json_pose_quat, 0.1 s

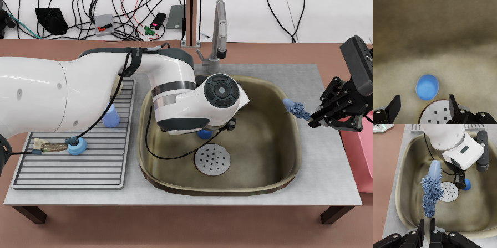R 390 -268 317, -1 57 -82, 100 1 -1, 12. L 519 -47 101, 40 1 -92, -15 -99 -8, 74. Camera -1 7 873, 56 1 -83, 2 -100 0
{"right": {"position": [0.390, -0.268, 0.317], "rotation": [0.216, -0.670, -0.678, -0.209], "gripper": 0.012}, "left": {"position": [0.519, -0.047, 0.101], "rotation": [0.024, -0.975, 0.081, -0.203], "gripper": 0.074}}

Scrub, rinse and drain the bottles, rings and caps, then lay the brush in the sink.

{"right": {"rotation": [0.216, -0.670, -0.678, -0.210], "gripper": 0.000}, "left": {"position": [0.529, -0.045, 0.069], "rotation": [0.024, -0.974, 0.084, -0.208], "gripper": 0.075}}
